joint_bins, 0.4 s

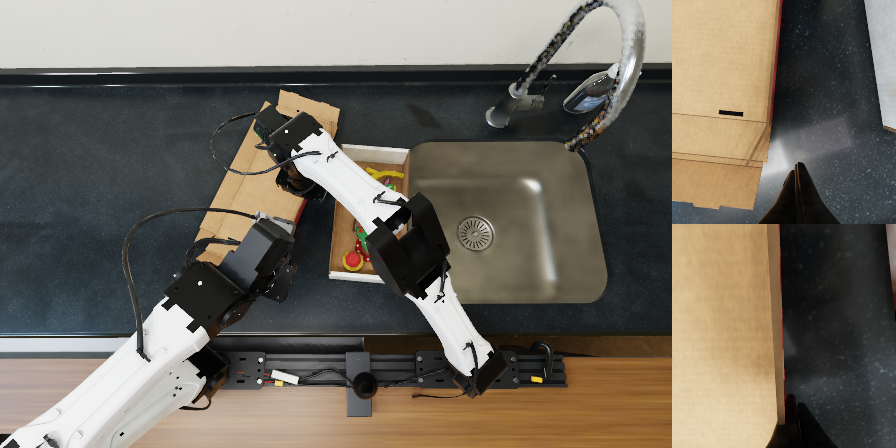R joints 41 143 128 -74 0 63, 368 69 32, 1 1 -100, -37 -93 -1, 2. L joints -38 63 44 -51 -4 -15, 193 117 108, 31 -15 -94, -37 -93 3, 0. Camera 90 1 780, 26 1 -96, 0 -100 -1

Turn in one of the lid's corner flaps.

128 128 129 127 128 128 0 126 124 125 131 128 127 0
